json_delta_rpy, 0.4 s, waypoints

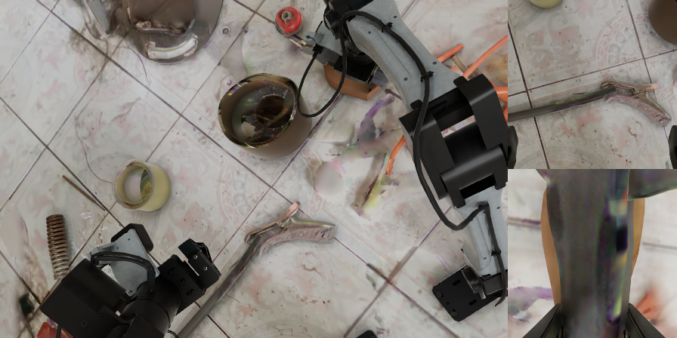R 434 -229 89, 9 4 -99, 43 -90 1, 38. L 276 208 310, 45 0 -90, 0 -100 0, 98. Camera 118 -82 868, 34 17 -92, -53 -77 -34

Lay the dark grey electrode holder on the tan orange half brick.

{"right": {"position": {"x": -7.0, "y": 3.1, "z": -22.2}, "rotation": {"roll": -0.1, "pitch": 1.5, "yaw": -0.9}, "grip": 0.00}, "left": {"position": {"x": -0.1, "y": 0.0, "z": 0.0}}}
